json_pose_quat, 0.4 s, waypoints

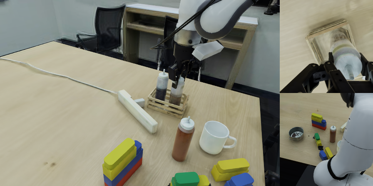R 581 34 144, 0 0 -100, 17 99 0, 43. Camera 353 608 494, 49 -67 -56, -79 -61 5
{"arm": {"position": [0.581, 0.034, 0.144], "rotation": [0.000, -0.087, -0.996, 0.002], "gripper": 0.043}}

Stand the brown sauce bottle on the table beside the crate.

{"arm": {"position": [0.573, 0.044, 0.227], "rotation": [-0.001, -0.087, -0.996, 0.001], "gripper": 0.003}}
